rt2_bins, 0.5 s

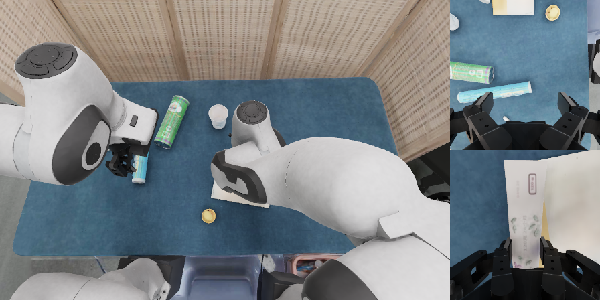R 434 -17 76, 0 -1 -100, -98 19 0, 34. L 331 249 320, 0 2 -100, -100 3 0, 85. Camera 158 1 878, 35 6 -93, 15 -99 -1

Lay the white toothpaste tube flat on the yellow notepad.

0 106 131 111 129 128 153 254 128 128 128 128 128 128 0
